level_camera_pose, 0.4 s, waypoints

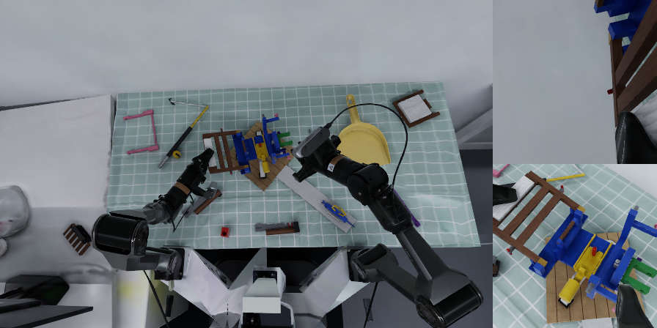R 87 755 275, -53 64 55, 72 -1 70, 22. L -177 914 323, 50 21 84, -30 95 -6, 15. Camera 1062, -6 95 30, 100 6 0
R522689319447564555572499570022 L456729331550521584470595494015

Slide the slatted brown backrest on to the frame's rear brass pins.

R522689319447564556572499570023 L456728331550521584470595494029
